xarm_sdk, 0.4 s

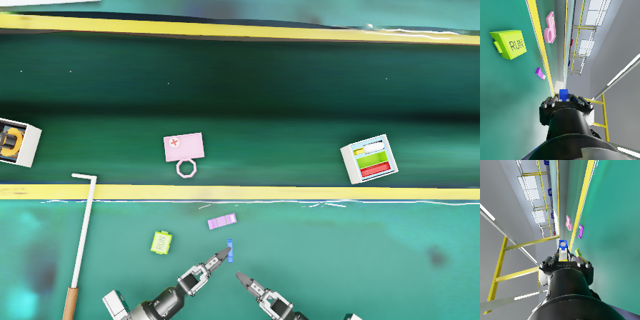R 292 -36 125, 63 75 -17, -26 0 -97, 31. L 339 -4 112, 63 -75 -17, 26 0 97, 30. Camera 430 12 868, 13 -6 -99, 0 -100 6
right.set_servo_cartesian([291.9, -36.1, 124.8, -100.0, 11.3, -42.0])
right.set_gripper_position(257)
left.set_servo_cartesian([339.1, -4.0, 111.7, 100.1, 10.9, 42.0])
left.set_gripper_position(253)

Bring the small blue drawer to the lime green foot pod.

right.set_servo_cartesian([309.7, -29.1, 120.6, -99.5, 11.7, -40.6])
right.set_gripper_position(199)
left.set_servo_cartesian([339.1, -4.0, 111.7, 100.0, 10.9, 41.9])
left.set_gripper_position(0)
